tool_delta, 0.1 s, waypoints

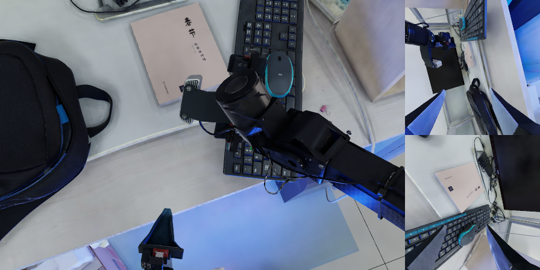R 47 594 296, -24 65 72, 17 -71 69, 74. L -58 615 55, 9 31 95, -8 95 -30, 85. Camera 795, 0 94 33, 100 0 0

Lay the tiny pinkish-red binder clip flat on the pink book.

R459497485509498513489 L498497500502499499501
